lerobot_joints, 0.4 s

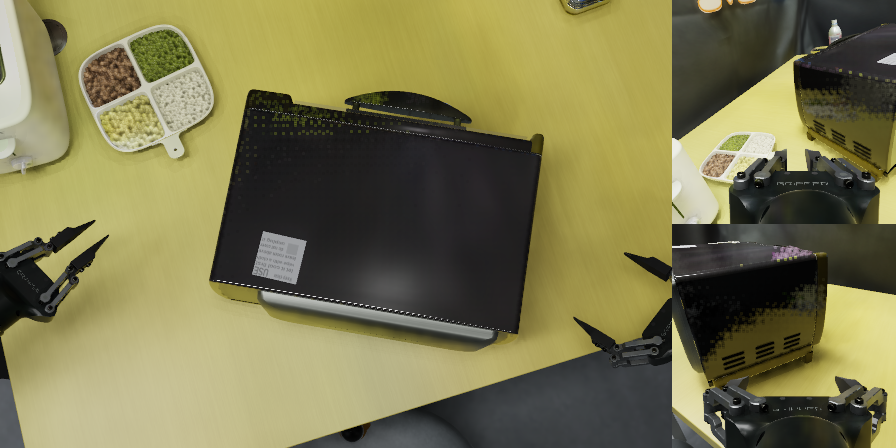R joints -108 49 53 106 23 1 -58, 320 -280 93, 54 72 -44, 80 -60 1, 102. L joints 139 -40 -70 -116 -37 -10 34, 337 328 159, 71 -57 -41, -67 -72 -17, 22. Camera 148 35 1146, 21 1 -98, 6 -100 0
{"right_j1.pos": -107.6, "right_j2.pos": 49.4, "right_j3.pos": 53.3, "right_j4.pos": 105.6, "right_j5.pos": 23.3, "right_j6.pos": 1.2, "right_j7.pos": -58.0, "right_grip.pos": 100, "left_j1.pos": 139.4, "left_j2.pos": -39.9, "left_j3.pos": -70.5, "left_j4.pos": -115.6, "left_j5.pos": -37.4, "left_j6.pos": -10.2, "left_j7.pos": 33.5, "left_grip.pos": 22}

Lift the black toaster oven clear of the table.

{"right_j1.pos": -103.6, "right_j2.pos": 47.4, "right_j3.pos": 49.8, "right_j4.pos": 101.8, "right_j5.pos": 23.8, "right_j6.pos": 3.9, "right_j7.pos": -61.0, "right_grip.pos": 100, "left_j1.pos": 135.5, "left_j2.pos": -37.2, "left_j3.pos": -63.9, "left_j4.pos": -112.4, "left_j5.pos": -34.4, "left_j6.pos": -15.2, "left_j7.pos": 32.0, "left_grip.pos": 19}
